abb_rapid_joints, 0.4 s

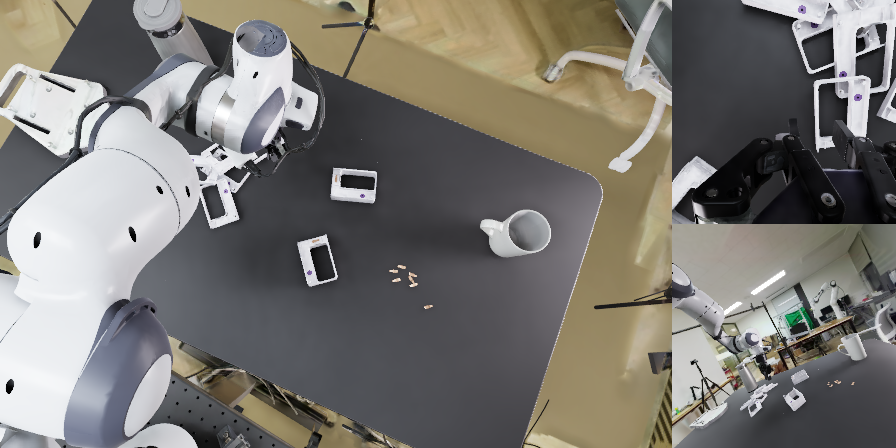R joints 8 38 1 -97 7 128 33, 635 124 84, -12 7 -99, 49 87 0, 38. Camera 400 -163 964, 18 9 -98, 47 -88 0
MoveAbsJ [8.4,37.6,1.2,-97.3,7.1,128.5,33.2], vmax, fine, tool0;
g_MoveTo 37.6;

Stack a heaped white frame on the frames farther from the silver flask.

MoveAbsJ [10.2,45.3,2.3,-84.3,5.6,122.1,32.0], vmax, fine, tool0;
